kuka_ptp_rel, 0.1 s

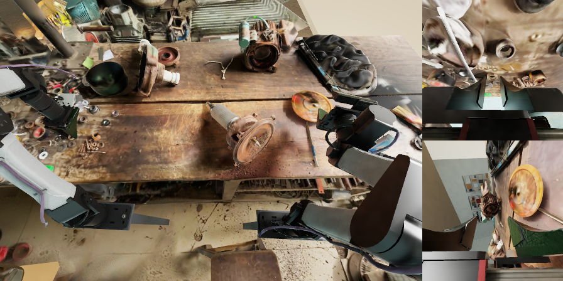R joints -29 80 25 39 -12 86, 374 -433 147, 93 -27 -26, -25 6 -97, 76. L joints 32 118 84 -56 0 36, 286 515 16, -1 0 -100, -6 -100 0, 34. Camera -18 -68 613, 44 4 -89, 5 -100 -2

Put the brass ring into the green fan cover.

R: PTP_REL {A1 0.04, A2 -2.18, A3 3.45, A4 -6.66, A5 0.11, A6 -0.32}
R: GRIP(75.9)
L: PTP_REL {A1 0.05, A2 -0.07, A3 -0.09, A4 0.01, A5 0.00, A6 0.05}
L: GRIP(33.7)
